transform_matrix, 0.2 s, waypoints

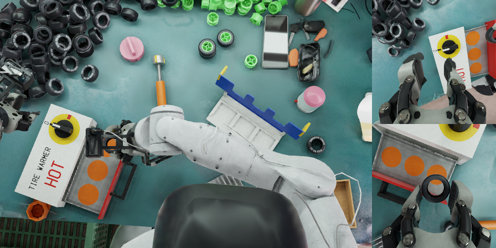R 308 230 108, -6 61 -79, 99 10 0, 49. L 359 421 226, 36 -22 -91, -50 -86 0, 33. Camera 167 31 1299, 17 1 -99, 7 -100 0
right matrix: -0.084 0.995 -0.059 0.308 0.783 0.102 0.614 0.230 0.616 0.005 -0.787 0.108; gripper: 0.049
left matrix: 0.784 -0.502 0.364 0.359 -0.454 -0.865 -0.216 0.421 0.423 0.004 -0.906 0.226; gripper: 0.033

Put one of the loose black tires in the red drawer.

right matrix: -0.070 0.996 -0.050 0.308 0.784 0.086 0.615 0.244 0.617 0.004 -0.787 0.101; gripper: 0.007
left matrix: 0.785 -0.502 0.363 0.359 -0.453 -0.865 -0.216 0.421 0.423 0.005 -0.906 0.226; gripper: 0.034
